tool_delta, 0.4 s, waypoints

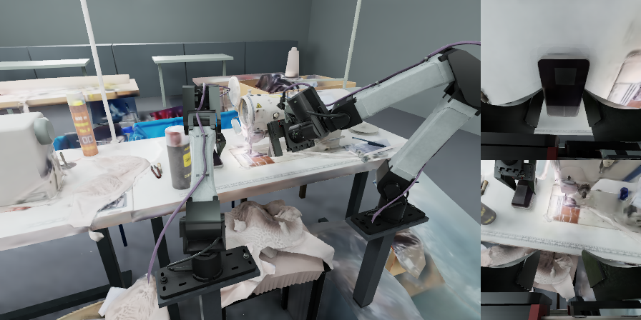R 132 355 764, -42 49 77, 87 -2 49, 86. L -125 459 930, -9 95 28, 94 -1 35, 76. Camera 480, 0 46 89, 100 0 0

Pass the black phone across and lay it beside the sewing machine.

R500500500500500500501 L493498503501496500460
